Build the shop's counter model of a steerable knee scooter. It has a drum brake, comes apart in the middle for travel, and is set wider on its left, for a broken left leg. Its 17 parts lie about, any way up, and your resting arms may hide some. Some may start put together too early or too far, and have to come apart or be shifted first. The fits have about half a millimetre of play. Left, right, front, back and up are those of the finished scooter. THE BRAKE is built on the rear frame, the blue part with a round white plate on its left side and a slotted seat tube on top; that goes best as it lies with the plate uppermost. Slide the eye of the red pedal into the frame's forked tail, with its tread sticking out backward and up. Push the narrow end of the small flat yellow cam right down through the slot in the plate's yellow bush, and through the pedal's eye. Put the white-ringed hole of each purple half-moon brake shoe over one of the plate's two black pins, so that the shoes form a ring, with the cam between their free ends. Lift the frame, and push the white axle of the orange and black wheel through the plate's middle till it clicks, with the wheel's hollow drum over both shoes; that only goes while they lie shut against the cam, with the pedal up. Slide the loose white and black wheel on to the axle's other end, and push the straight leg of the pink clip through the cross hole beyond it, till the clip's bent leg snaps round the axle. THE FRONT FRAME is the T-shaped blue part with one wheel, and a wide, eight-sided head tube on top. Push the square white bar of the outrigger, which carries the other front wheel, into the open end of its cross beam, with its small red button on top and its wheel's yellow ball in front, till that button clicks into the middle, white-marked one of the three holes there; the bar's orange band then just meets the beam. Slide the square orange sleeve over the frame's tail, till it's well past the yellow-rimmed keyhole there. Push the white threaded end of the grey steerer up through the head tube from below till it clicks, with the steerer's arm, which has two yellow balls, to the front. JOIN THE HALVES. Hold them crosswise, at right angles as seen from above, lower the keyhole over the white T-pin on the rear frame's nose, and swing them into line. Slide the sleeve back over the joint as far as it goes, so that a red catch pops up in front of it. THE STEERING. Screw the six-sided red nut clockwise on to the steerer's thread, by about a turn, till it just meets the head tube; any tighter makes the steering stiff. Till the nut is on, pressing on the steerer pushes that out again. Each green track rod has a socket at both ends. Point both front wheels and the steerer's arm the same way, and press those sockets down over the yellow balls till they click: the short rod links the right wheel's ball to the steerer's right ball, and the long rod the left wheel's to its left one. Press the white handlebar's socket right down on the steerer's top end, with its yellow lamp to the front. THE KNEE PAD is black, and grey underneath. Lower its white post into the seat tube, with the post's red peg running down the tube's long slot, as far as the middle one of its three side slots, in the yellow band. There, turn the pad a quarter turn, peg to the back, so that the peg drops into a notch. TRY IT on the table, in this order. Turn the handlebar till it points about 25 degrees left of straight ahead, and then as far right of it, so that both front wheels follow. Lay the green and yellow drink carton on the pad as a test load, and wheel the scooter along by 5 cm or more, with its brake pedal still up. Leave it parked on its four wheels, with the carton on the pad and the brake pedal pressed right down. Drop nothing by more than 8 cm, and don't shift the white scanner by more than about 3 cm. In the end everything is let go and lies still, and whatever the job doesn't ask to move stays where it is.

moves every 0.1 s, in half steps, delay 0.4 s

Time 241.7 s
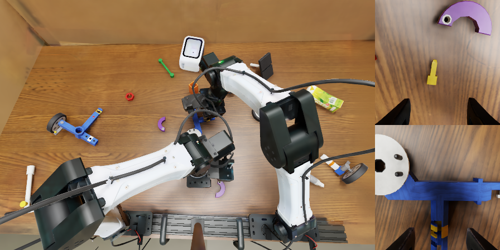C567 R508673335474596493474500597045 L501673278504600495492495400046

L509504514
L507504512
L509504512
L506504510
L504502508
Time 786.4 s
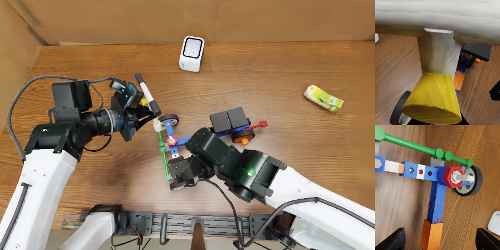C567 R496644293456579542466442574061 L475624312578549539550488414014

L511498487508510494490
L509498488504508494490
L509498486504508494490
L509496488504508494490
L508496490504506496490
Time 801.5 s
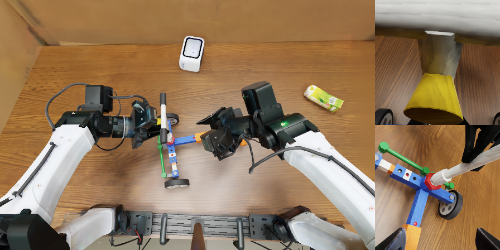C567 R503637304420559513467439572061 L480639308589546506509495401014

L506496502506512492490
L504496502504506494490
L504496504502502496490
L504496506
L504496506
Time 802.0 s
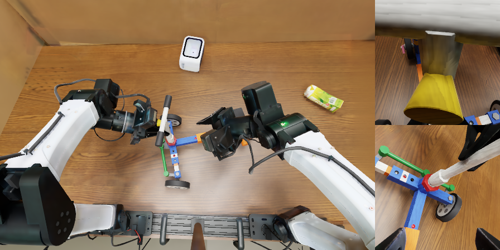C567 R503637304420559513467439572061 L481639306590543492492498400014

L504496506
L502496504
L502496504
L502496504
L502498504
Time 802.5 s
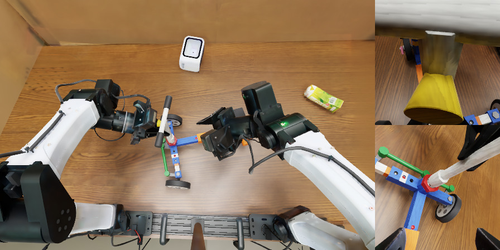C567 R503637304420559513467439572061 L481639306590542492492498400014

L502498504
L502498504
L502496502502506498490
L502496502502512498490
L502496502504520498490
L502496502504524498490
L504498500506524498490
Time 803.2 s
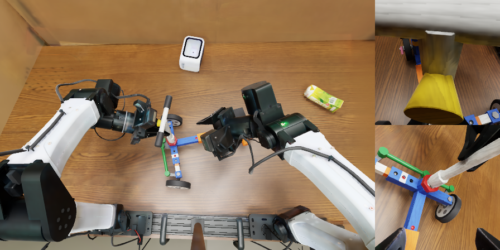C567 R503637304420559513467439572061 L481639306590542491491497400014

L504498498508522498490
L506498498508516498490
L506496500506510498490
L506496500506506498490
L504496500
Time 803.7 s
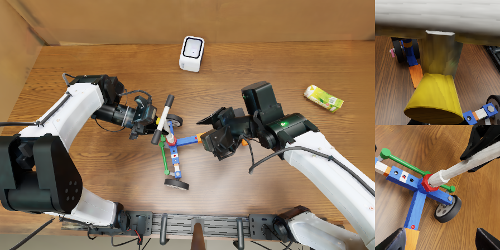C567 R503637304420559513467439572061 L481639307588542478478496403014

L504496502
L504496502
L504496502
L502496502
L502496502
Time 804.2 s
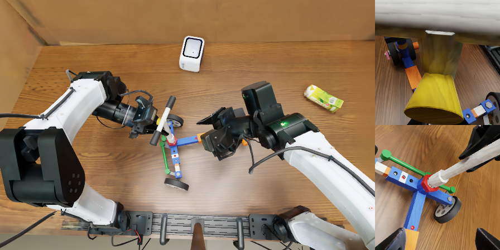C567 R503637304420559513467439572061 L481639306588542475474497403014

L502496504
L502496504502492498490
L500496504502486498490
L500496500500476498490
L498496496498470498490
L498496494494464500490
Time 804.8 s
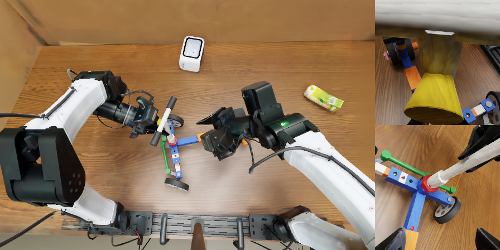C567 R503637304420559513467439572061 L481639306587542475474497404014

L498496494490460498490
L496496494488458499490
L494498492486456499490
L492498492484454499490
L492498492484454499490
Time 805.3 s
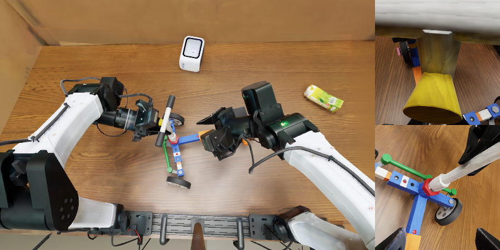C567 R503637304420559513467439572061 L482639307590542492490503401014

L492498492484456501490
L492498492484458499490
L494498492484464499490
L496500492486468497490
L498500492488478495490
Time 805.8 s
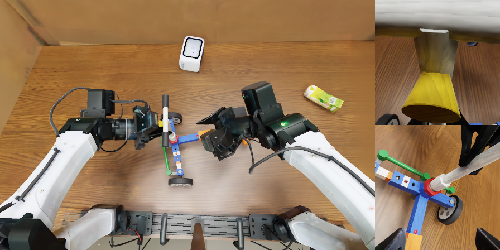C567 R503637304420559513467439572061 L482639308589541517517504402014

L496500492488486495490
L498500492490492494490
L500500490492496494490
L500500490494496494490
L499500488494498494490
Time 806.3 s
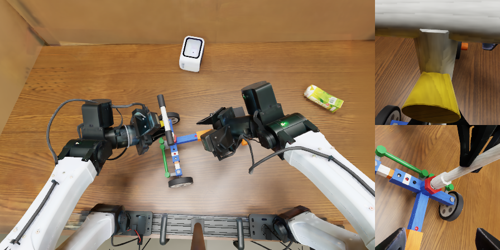C567 R503637304420559513467439572061 L481639308585543530533502406014

L499500488494498496490
L500500490496500496490
L500500492
L502500494
L504500494
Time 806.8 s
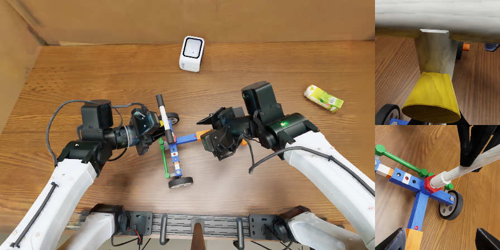C567 R503637304420559513467439572061 L481639308585543532535500406014

L502500496
L502500496
L502500496
hold
hold
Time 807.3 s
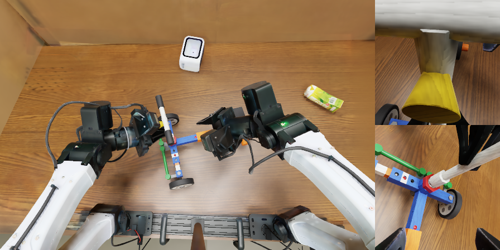C567 R503637304420559513467439572061 L481639307585543531535499406014

hold
hold
hold
R516502505498504500525
R532502508496508498525
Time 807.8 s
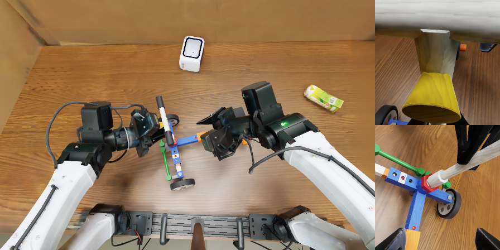C567 R503637304420559513467439572061 L481639307585542530534498406014

R557502515492514498512
R571496519492516500500
R575488522494516502500
R573482522496516502500
R571482525496514504500
R571486525496514502500
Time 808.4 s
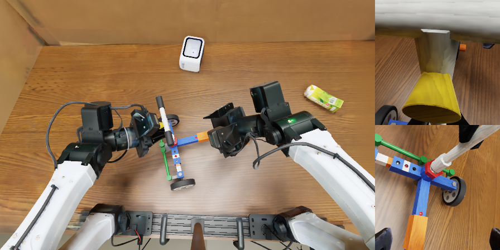C567 R513640306424562516473446580085 L481639307585542530534498406014

R551490520498508504500
R551490520498508502500
R559492521496510502500
R571492527496514502500
R553492519500508502500
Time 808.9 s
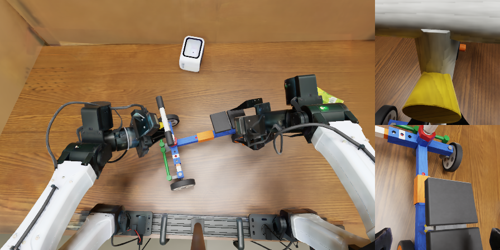C567 R530639311428565523486454587085 L481639307585542530534498406014

R553492519498508502500
R561492521496512502500
R575494528494516500500
R555494521498510500500
R555496521498510498500
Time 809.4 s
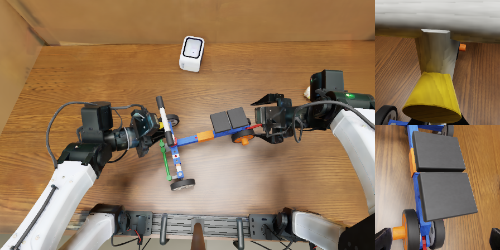C567 R543639314431567526496461592085 L481639307585542530534498406014

R565500521494514498500
R581502526492518496500
R561506519494512496500
R561510519494512496500
R567512519490514496500
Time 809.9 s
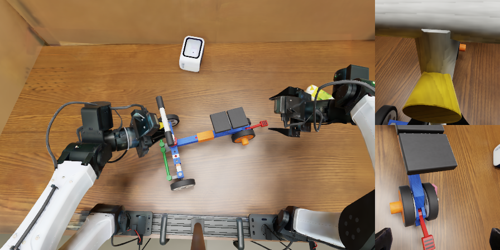C567 R558639319434568530508466594085 L481639307586542530534498406014

R581516522488518497500
R563514517490512496500
R561516515490514494500
R567518517490516494500
R581524520488520497500
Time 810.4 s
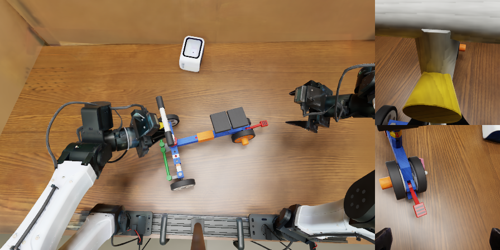C567 R573640323438571534520473594085 L481639307586542530534498406014

R563522515488516499500
R563522515486516499500
R567520517484518499500
R581524520484522497500
R565524513486518499500
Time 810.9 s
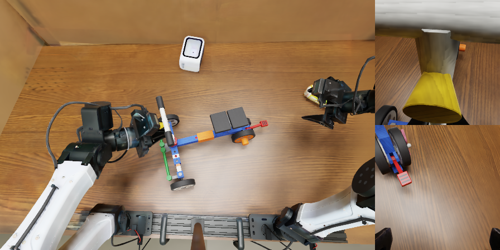C567 R587644327444575536530478593085 L481639307586542530534498406014

R563524513484518499500
R569522515484520499500
R581526520484524499500
R565524511486520499500
R563526511484520499500
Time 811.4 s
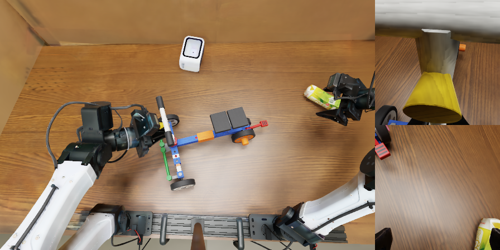C567 R600647331449578536540485590085 L481639307586542530534498406014

R567524515484520499500
R577528520484522499500
R565528511484520501500
R555530509486518501500
R545526512488516501500
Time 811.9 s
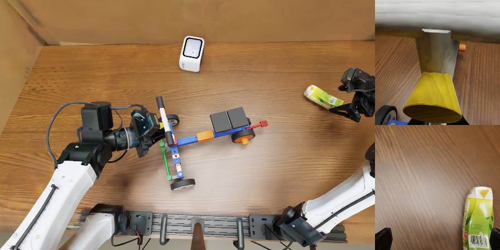C567 R615650335455582536552490585085 L481639307586542530534498406014

R539526512488514501500
R532526508488512501500
R528526505490510500500
R524522503492508500500
R518518501494506500500
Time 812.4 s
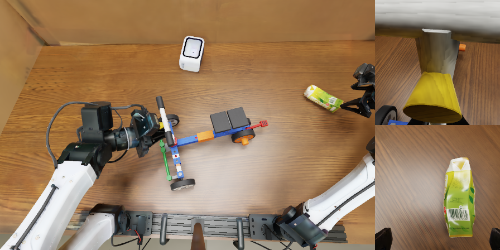C567 R626654339459584535561496579085 L481639307586542530534498406014

R512520501494506500500
R508522504494506500500
R506526506494506502500
R504528506494504502500
R504524506
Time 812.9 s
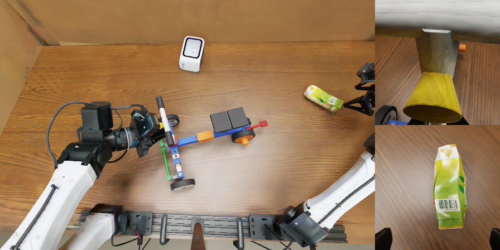C567 R630656340461586534564498577085 L481639307586542530534498406014

R502518504
R502512504
R502510504
R502510504
R502510504
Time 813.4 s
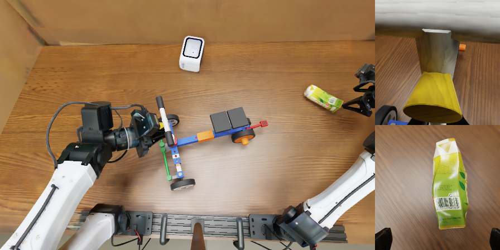C567 R631659340461586533566501575085 L481639307586542530534498406014

R500512502
R498508502
R498504502
hold
hold
hold
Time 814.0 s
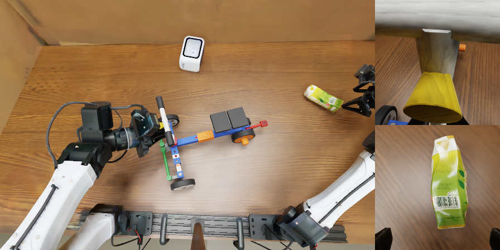C567 R631660340461586533566501575085 L481639307586542530534498406014

R496508504500500500495
R494516508500498500495
R489536515498496502495
R479554519496494504500
R477550515496494504500
R473548511494494504500
R477542511496496504500
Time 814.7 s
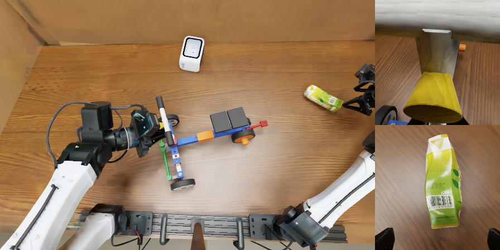C567 R633661342463586535566498575080 L481639307586542530534498406014

R479544511494496504500
R478540505494498506500
R480536505494498506500
R482528503496498504500
R482528503496498504500
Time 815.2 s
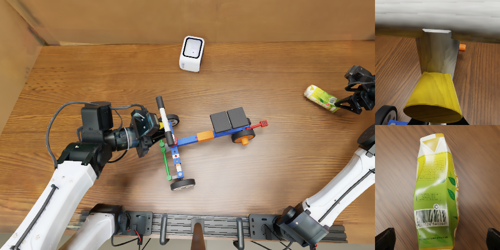C567 R631669346463586534564497577079 L481639307586542530534498406014

R480526503496498504500
R480528501494498504500
R480528499494498506500
R480528497494498504500
R482524497496498504500
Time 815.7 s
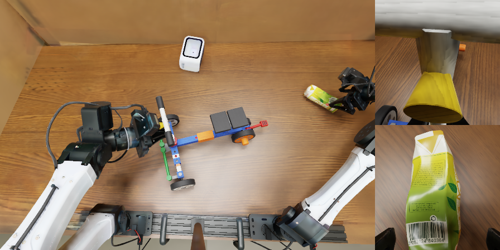C567 R629673348462586533563497578079 L481639307586542530534498406014

R484518495496498504500
R486510495496500504500
R486508495
R486508495496498504500
R486506495
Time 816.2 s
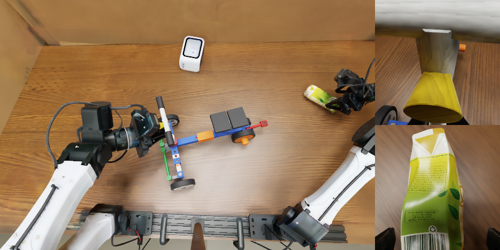C567 R628676349462586533563498578079 L481639307586542530534498406014

R488504497
R492502496
R494500496
hold
hold
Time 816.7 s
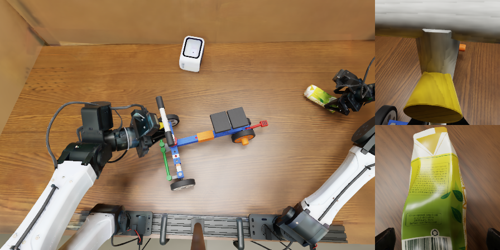C567 R627677349461586532562499578079 L481639307586542530534498406014

R496504502
R494510504
R492512504
R492514506
R494514508
R496514510
R498510508
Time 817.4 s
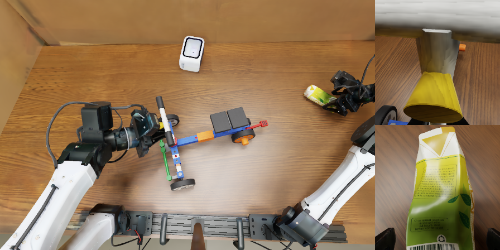C567 R626679348460586530562501578079 L481639307586542530534498406014

R500504506
R500504504
R502504504
R502502504500504500495
R502502504500504500495
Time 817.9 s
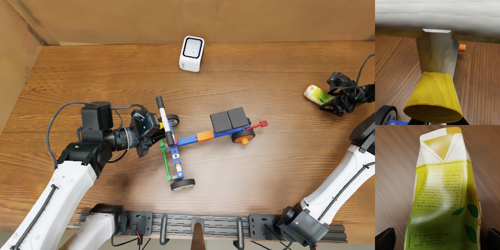C567 R625680349460586530561501579079 L481639307586542530534498406014

R500502502500502500492
R500502502500502500492
R500500502500500500492
R500498500500500500492
R500498500500500500492
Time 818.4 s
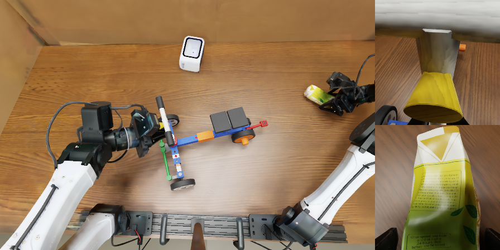C567 R625681350460586531562501578072 L481639307586542530534498406014

R500498500500500500492
R500498500500500500492
R500500500500500500492
R500498500500500500492
R500498500500500500492
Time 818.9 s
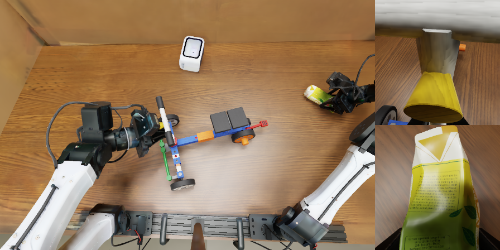C567 R625681350460586531562501578057 L481639307586542530534498406014

R500500500500500500495
R502500500500500500506
R502500500
R502500502
hold
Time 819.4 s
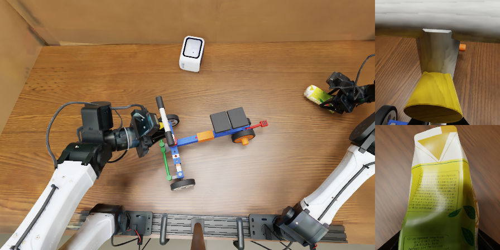C567 R625681350460586531562501578055 L481639307586542530534498406014

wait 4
R498484500
R494468498
R470440491
R443414485
R409392474
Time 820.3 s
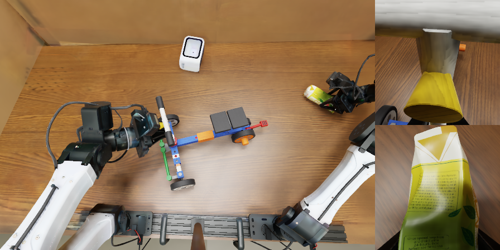C567 R625681350460586531562501578055 L481639307586542530534498406014

R391370475512500495500
R385360476514502495500
R384366470514504497500
R384382466510504498500
R382392462508504500500
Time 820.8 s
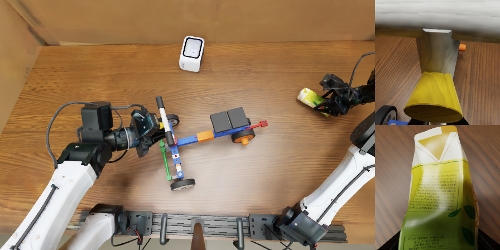C567 R612675344458587525561506579055 L481639307586542530534498406014

R382396462508506500500
R384396460508506500500
R384396460508506500500
R384400456508508502500
R381404450506508502500
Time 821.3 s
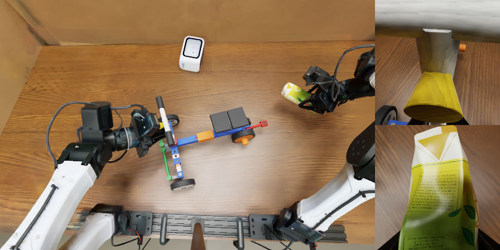C567 R587656338459588526560504580055 L481639307586542530534498406014

R383408448504508502500
R385410449502510502500
R387412449502510504500
R389412449504512504500
R392406455506512502500
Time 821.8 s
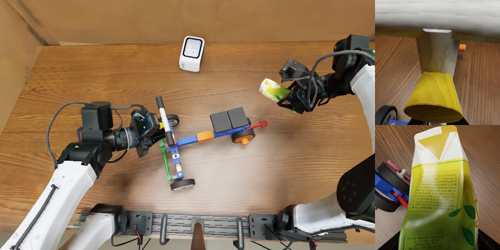C567 R562638331460587528559501581055 L481639307586542530534498406014

R398400461510508502500
R404398467514506501500
R433428473516488503500
R457454480518468503500
R483484487520444503500
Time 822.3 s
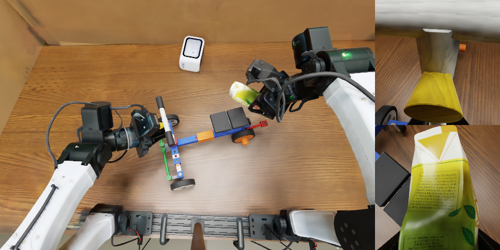C567 R536626321460589523557504582055 L481639307586542530534498406014

R490502492524422503500
R490516496524406505500
R494522498524400507500
R492524498520406509500
R490522500515412511500
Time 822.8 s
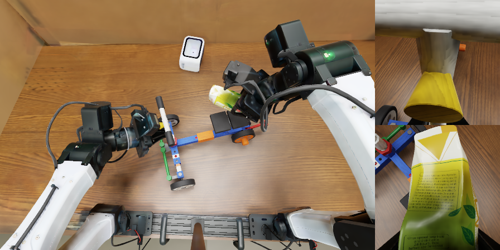C567 R527623317457589517538501592055 L481639307586542530534498406014

R490516500507436512500
R492510504503458512500
R494494504507478512500
R496482504509488512500
R496474502509494512500
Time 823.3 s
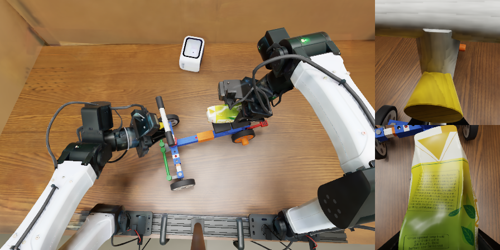C567 R527634316455589490486504599055 L481639307586542530534498406014

R496474502508498510500
R496478502506500510500
R498478502506500510500
R498480502506500508500
R498480500506500506500
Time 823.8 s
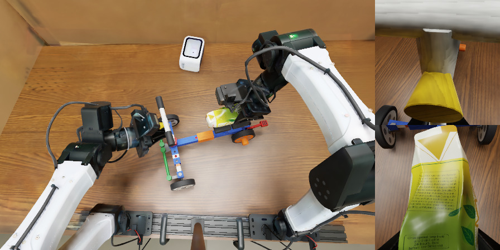C567 R526636316455588486476504597055 L481639307586542530534498406014

R498484498504500504500
R498486498
R500488498
R500490498
R502496498
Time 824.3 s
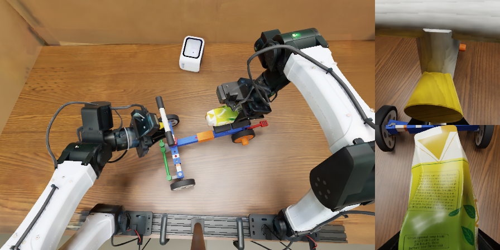C567 R526635317452587486476502597055 L481639307586542530534498406014

hold
hold
hold
R500504500
R498506502498498498500
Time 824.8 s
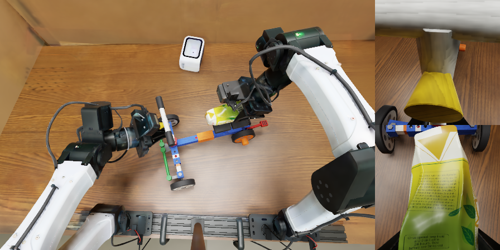C567 R526633317451586488476500597055 L481639307586542530534498406014

R496512504
R496518506498496496500
R496524506
R496528504496496496500
R496532504496496496500
R498538504496496496500
R498538502494496496500
R500540496492498496500
R500540494490498496500
